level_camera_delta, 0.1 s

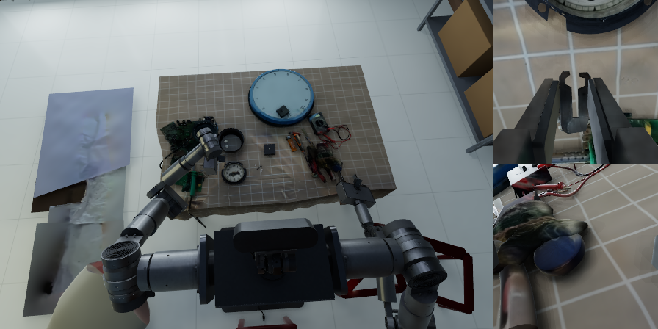R 447 1163 401, -5 38 92, 93 34 -9, 80. L -168 1138 448, 0 100 0, -3 0 -100, 15. Camera 1213, -2 93 37, 100 2 0

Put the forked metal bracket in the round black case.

R502501500500500500500 L530495553501500500485
